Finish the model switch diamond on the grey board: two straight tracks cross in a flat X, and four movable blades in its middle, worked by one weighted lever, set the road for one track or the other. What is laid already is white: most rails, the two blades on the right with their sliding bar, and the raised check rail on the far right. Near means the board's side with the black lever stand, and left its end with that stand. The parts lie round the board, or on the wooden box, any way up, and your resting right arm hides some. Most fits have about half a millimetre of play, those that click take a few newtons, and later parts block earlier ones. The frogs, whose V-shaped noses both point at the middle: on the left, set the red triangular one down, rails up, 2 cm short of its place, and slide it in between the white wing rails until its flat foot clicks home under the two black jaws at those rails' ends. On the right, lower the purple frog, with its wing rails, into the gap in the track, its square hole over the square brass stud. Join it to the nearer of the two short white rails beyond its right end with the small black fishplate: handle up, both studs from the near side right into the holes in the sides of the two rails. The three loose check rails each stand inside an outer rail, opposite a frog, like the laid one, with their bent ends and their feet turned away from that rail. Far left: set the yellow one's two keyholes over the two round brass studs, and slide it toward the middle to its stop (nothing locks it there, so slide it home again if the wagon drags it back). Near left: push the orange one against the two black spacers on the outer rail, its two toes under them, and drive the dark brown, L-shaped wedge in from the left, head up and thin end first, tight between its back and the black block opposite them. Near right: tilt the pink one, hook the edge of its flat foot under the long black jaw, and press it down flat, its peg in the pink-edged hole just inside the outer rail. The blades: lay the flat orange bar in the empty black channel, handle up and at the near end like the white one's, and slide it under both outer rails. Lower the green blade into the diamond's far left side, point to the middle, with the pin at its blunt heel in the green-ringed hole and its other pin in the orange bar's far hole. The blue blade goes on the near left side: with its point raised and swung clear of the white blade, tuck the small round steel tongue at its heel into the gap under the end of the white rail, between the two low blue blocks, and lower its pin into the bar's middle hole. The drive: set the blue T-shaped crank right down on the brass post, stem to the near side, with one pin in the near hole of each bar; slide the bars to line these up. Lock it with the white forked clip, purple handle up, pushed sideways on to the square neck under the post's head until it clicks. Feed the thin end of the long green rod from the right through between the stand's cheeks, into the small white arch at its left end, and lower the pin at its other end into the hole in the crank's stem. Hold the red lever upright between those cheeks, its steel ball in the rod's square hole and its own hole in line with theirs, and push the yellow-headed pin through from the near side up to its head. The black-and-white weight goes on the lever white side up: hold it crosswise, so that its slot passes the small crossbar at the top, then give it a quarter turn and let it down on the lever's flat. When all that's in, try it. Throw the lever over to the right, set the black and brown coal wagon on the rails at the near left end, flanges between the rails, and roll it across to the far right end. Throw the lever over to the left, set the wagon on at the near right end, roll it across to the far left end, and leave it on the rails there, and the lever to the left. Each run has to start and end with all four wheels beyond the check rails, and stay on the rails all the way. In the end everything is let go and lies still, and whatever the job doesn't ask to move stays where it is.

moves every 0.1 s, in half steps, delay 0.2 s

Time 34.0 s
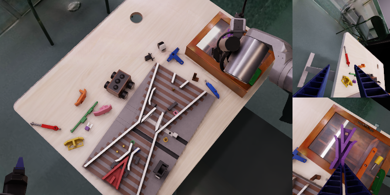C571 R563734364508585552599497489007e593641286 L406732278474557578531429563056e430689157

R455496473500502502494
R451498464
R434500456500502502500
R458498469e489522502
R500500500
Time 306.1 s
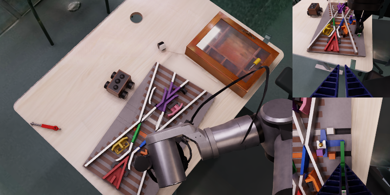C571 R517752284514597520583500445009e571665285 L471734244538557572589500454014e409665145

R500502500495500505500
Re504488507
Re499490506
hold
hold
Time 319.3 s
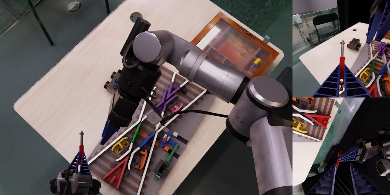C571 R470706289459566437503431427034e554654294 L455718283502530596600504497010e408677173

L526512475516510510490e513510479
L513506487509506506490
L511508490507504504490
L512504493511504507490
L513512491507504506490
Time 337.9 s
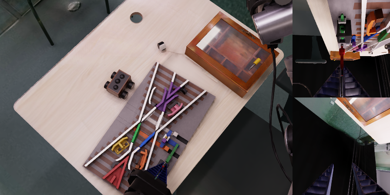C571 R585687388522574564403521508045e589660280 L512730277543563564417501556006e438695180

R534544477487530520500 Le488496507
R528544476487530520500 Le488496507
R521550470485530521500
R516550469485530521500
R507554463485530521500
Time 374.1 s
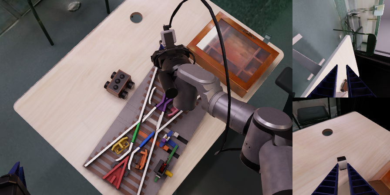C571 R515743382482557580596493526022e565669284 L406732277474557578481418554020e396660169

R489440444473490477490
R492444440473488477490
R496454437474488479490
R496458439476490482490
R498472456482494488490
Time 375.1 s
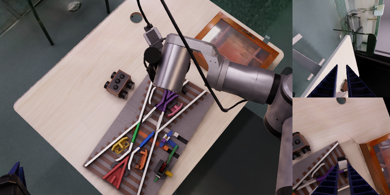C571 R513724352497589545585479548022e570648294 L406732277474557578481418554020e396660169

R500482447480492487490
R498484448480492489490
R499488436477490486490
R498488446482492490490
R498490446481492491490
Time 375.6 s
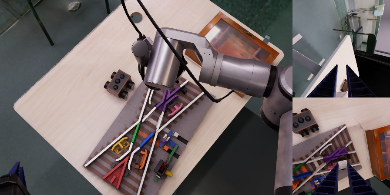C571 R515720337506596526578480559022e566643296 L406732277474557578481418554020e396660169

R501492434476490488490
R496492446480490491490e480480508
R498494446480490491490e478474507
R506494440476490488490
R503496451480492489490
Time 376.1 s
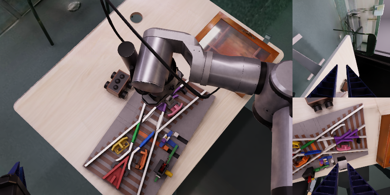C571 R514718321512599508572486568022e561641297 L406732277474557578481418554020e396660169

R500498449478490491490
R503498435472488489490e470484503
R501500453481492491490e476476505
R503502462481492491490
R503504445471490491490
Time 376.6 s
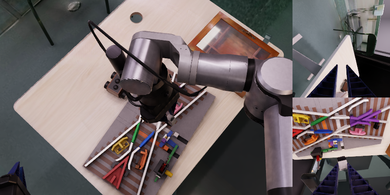C571 R515718307521597488564495576022e556639298 L406732277474557578481418554020e396660169

R501504459479494493490
R504504468481494493490e473486500
R505506460475492492490e467484500
R503506470481492493490
R502506476487496495490
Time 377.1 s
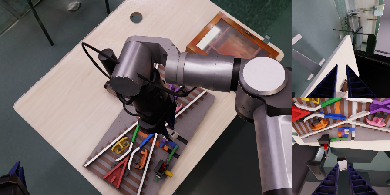C571 R515719295528591469558510581022e550638298 L406732277474557578481418554020e396660169

R501506478488498497490
R503508478490498498490e486490499
R506506483493498496490e485484501
R504504491495496497490
R501504488494498499490
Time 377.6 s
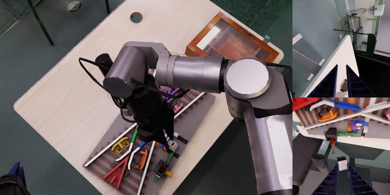C571 R515720289531587461556516581022e545638297 L406732277474557578481418554020e396660169

R501504486494498499490
R503504486493498496490e486492499
R502504490e488490499
hold
hold
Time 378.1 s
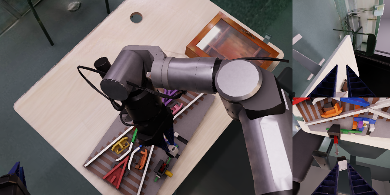C571 R515721286533584457555520581022e542637297 L406732277474557578481418554020e396660169

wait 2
R497498495505500497490
R494496490510500494490
R494496490509498496490
R496496491509498496490
R496496491510498494490e480474497
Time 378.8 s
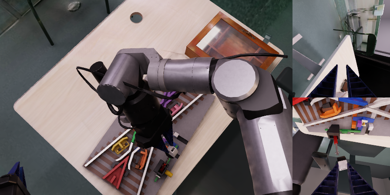C571 R514721285535585461556514582022e540635297 L406732277474557578481418554020e396660169

R496494491510498494490e476472496
R499496498505498495490
hold
hold
hold
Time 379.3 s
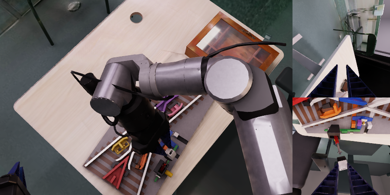C571 R513720284539586466555507583021e538632297 L406732277474557578481418554020e396660169

hold
R502502499500500500507
R500506498
R500508498
R500510498
R500512498
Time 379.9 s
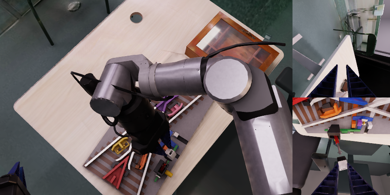C571 R513720284539586466555508583022e537632297 L406732277474557578481418554020e396660169

R499512498e490498498
R499512498e488498497
R498508500
R498510500
R497514497
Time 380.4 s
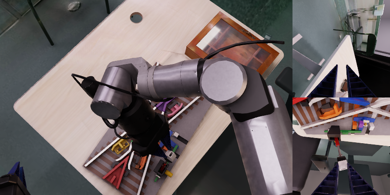C571 R513723283539586466555507583022e536632296 L406732277474557578481418554020e396660169

R499512498
R499512498
R498514500
R499510498
R500510498
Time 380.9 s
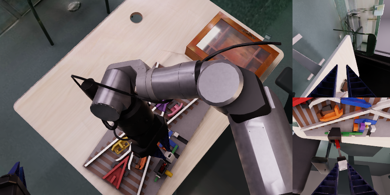C571 R513725282539586466555507583022e535634296 L406732277474557578481418554020e396660169

R499514498
R499512498
R499510498
R499514498
R499512498
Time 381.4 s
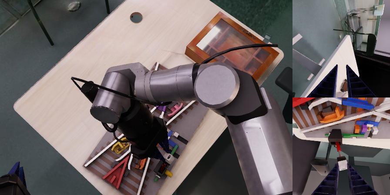C571 R512727282539586466555507583022e534635296 L406732277474557578481418554020e396660169

R500512498
R499514498
R499510498
R498510500
R498514500
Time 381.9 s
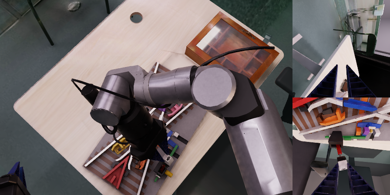C571 R512730281539586466555507583022e534637295 L406732277474557578481418554020e396660169

R500512498
R500506498
hold
R500502500501486502500
R500502498504470507500
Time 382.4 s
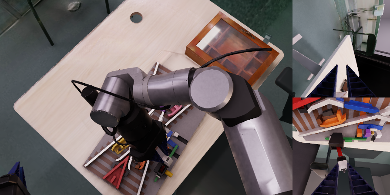C571 R512732281539586466555507583022e533637295 L406732277474557578481418554020e396660169

R497500495504464509500
R499498498504466509500
R500498500506466510500e507494504
R499498498506464510500e509494504
R498498491504466509500
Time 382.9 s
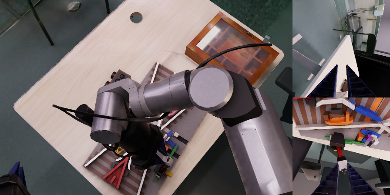C571 R512732281540590482529506596022e533635295 L406732277474557578481418554020e396660169

R499498494504466509500
R498498500506466510500
R499498498506466510500
R499498498504464509500
R499498498504464509500
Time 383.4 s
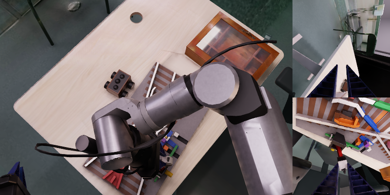C571 R512732280536593498498503600022e534632296 L406732277474557578481418554020e396660169

R500498498506466510500e514500503
R501498496506466510500e516504504
R502500492504466509500
R501500494504466509500
R503500497504466509500
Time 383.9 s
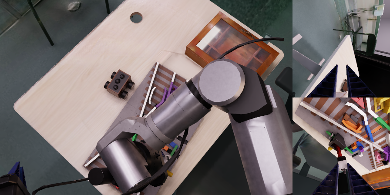C571 R511731279526596513467496594022e536631296 L406732277474557578481418554020e396660169

R503498497504466509500
R503498497504466507500e521510505
R501500496504464507500e523516506
R502500492504466509500
R504500493504466509500
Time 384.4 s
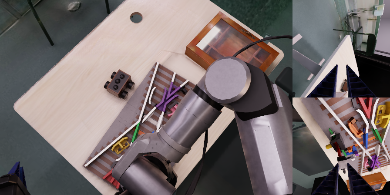C571 R511731279513596524440489579022e540631297 L406732277474557578481418554020e396660169

R503500495504466509500
R503500495504466509500e538522505
R503500495503480505500e532522504
R503500495
R494500499
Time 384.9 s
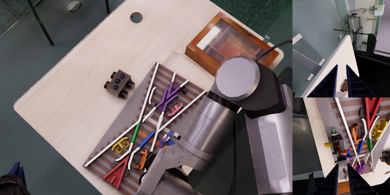C571 R513731278500596529422482559022e545633298 L406732277474557578481418554020e396660169

R497504497
R497506497e515522499
R499506498e519528498
R497504497
R496504499
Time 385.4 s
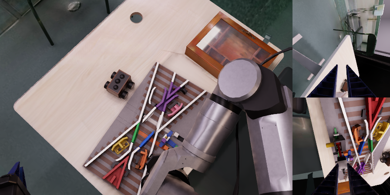C571 R512732278500596530421481559022e547636298 L406732277474557578481418554020e396660169

R496504499
R496504499
R497506497e511516498
R497506497e513520499
R497506495
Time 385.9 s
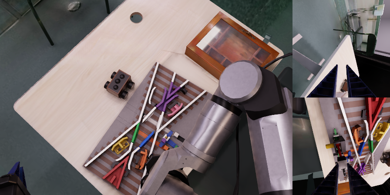C571 R512733278500595530421481559022e548639298 L406732277474557578481418554020e396660169

R500500500500500500500
hold
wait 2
R501502502497500503500
R504502507493500504500
R503502505495500503515
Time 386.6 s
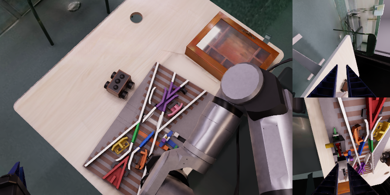C571 R512733278499595530421481559022e549640298 L406732277474557578481418554020e396660169

R501502502498502501515
R500502498500500500510
hold
hold
hold
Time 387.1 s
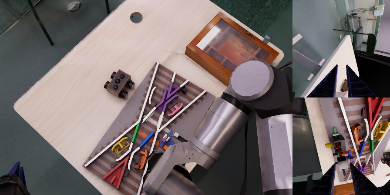C571 R513733279498596528422481559035e552639298 L406732277474557578481418554020e396660169

hold
R499488496
R499476494
R496464491
R498458491
R497472495
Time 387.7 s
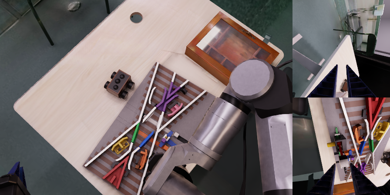C571 R513730277499596528422482559035e552638298 L406732277474557578481418554020e396660169

R496488501
R499496504
R499498504
R498498501
hold
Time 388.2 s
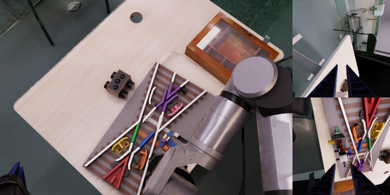C571 R513726277498596528422481559035e552636298 L406732277474557578481418554020e396660169

hold
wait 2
R493492513499510506500
R487484528499518512500
R482484541500526516500
R480486540497532520500
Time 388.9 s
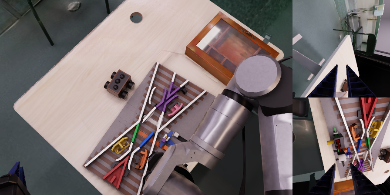C571 R511724280495596528428477566035e555634299 L406732277474557578481418554020e396660169

R479490546495534519517
R477492552495532519517
R474494558495532519520
R475496560495534519512
R472500565493534519517
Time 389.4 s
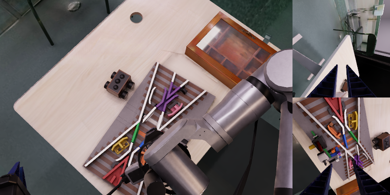C571 R505722292487595527451470582056e564630298 L406732277474557578481418554020e396660169

R472502565493532519511
R471502569493532519516
R474506568491532519511e506496499
R485504546495522511507e500494500
R485506546498520510512
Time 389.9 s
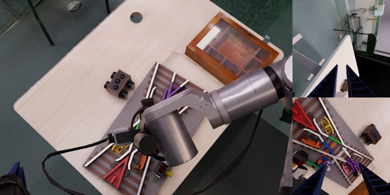C571 R497722307477594525482470594081e568630298 L406732277474557578481418554020e396660169

R474510556492526515511
R484508543495520511506
R484510543495520511511
R475516552490524516511
R484510543493518511506
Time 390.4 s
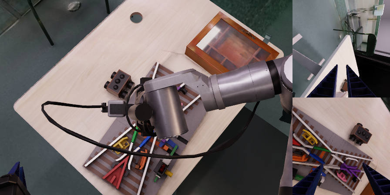C571 R492723318473593526502473596096e568631298 L406732277474557578481418554020e396660169

R486514542493520511500
R476522550490526516500
R477528562490532518500
R478530558487532520500
R480532551488530518500
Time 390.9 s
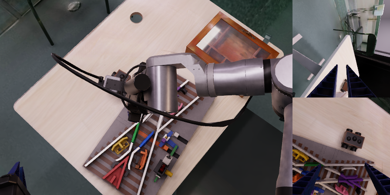C571 R485728333464590525529485594102e564636298 L406732277474557578481418554020e396660169

R485532544488526516500
R491524529491518510500
R496522524494514507500
R494524515497510505500
R497524512497508503500
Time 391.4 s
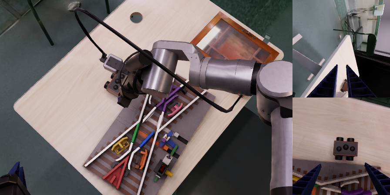C571 R481733341459588525546496589102e561642297 L406732277474557578481418554020e396660169

R500520510497506503500
R498516510
R500516508498504501500
R498514508
R500514510498504501500
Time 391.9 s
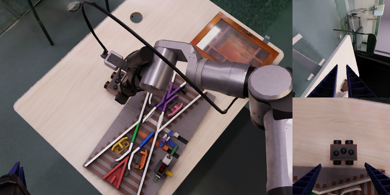C571 R480738344458587525550499587102e558646296 L406732277474557578481418554020e396660169

R499512506497504503500
R501508502
R502504500
hold
hold
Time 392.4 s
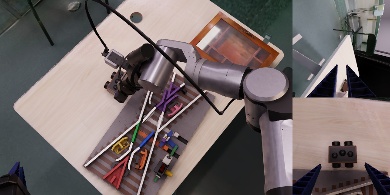C571 R480739345457587525552501586102e556648296 L406732277474557578481418554020e396660169

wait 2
R498510501500500500493
R495516503500500500493
R493518504
R494518507500502498500
R495514505
R495514505
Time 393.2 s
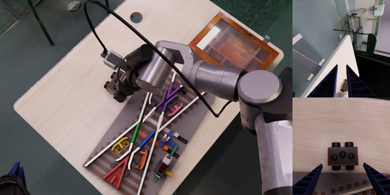C571 R478743346457587525552501585096e554650295 L406732277474557578481418554020e396660169

R497516505
R495518503
R497518505
R497514505502502500500
R499508504
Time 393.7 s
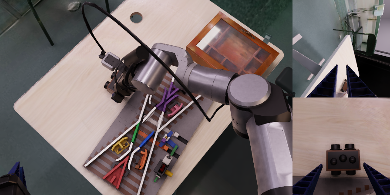C571 R476747346458587525552501585096e550652294 L406732277474557578481418554020e396660169

R498510501
R496514501
R500510502
R501506502
R499504504
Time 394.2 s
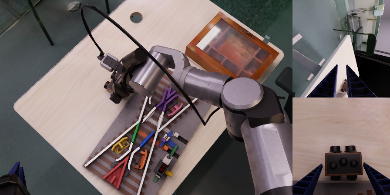C571 R475749347458587526553500585096e548654293 L406732277474557578481418554020e396660169

R498502501500500500460
R500500500500500500460
R502500500500500500460
R502500500500500500460
R502500500500500500460
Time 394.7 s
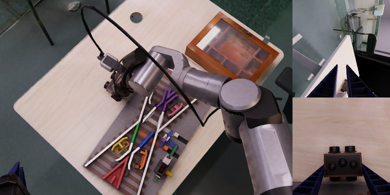C571 R475749347458587526553500585080e547654293 L406732277474557578481418554020e396660169

R502500500500500500460
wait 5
R500480500
R500462500
R501448478502496499490
R499446451502492500490
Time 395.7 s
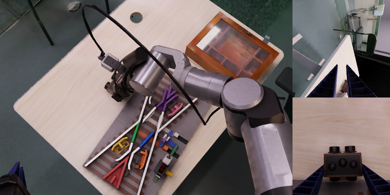C571 R476747347458587525553501585080e550652294 L406732277474557578481418554020e396660169

R500462430500488500490
R503472427500490500490
R505476429502490500490
R505480429502490500490
R505488427500492500490
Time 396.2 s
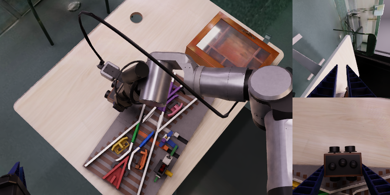C571 R478737332457587524548500588080e561645296 L406732277474557578481418554020e396660169

R507492428500492500490
R509492428500492500490
R509492426500494500490
R507494428500494500490
R507496426500492500490e511496498
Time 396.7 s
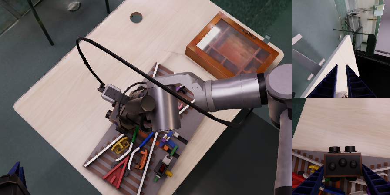C571 R480735314455587522544500590080e567643296 L406732277474557578481418554021e396660169

R509496428500494500490e509498498
R509498428500494500490
R507498428501492502490
R509502426500492500490
R509502426500494500490
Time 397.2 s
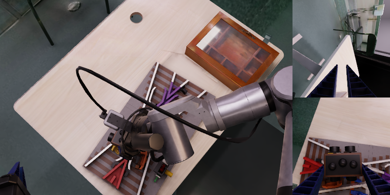C571 R482734296454586520539500592080e570645295 L406732277474557578481418554021e396660169

R505504427500494500490
R508508424500492500490
R506508432500492502490
R505506454
R502508466
